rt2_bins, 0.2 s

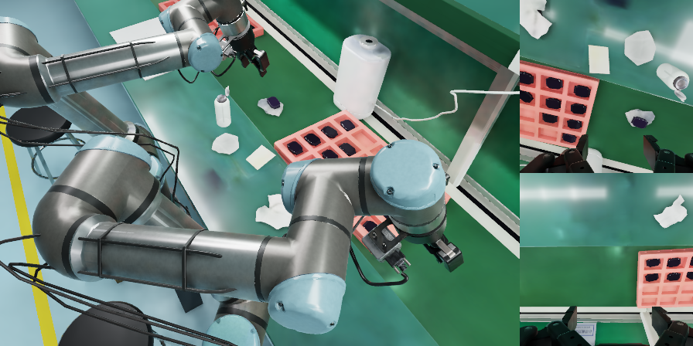R 370 -326 417, 48 -2 -88, 2 100 -2, 87. L 420 362 336, 37 6 -93, -28 96 -5, 66. Camera -53 -460 1011, 32 54 -78, 86 -51 0

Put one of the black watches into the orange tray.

0 128 128 128 128 128 128 2 149 149 94 120 138 163 62
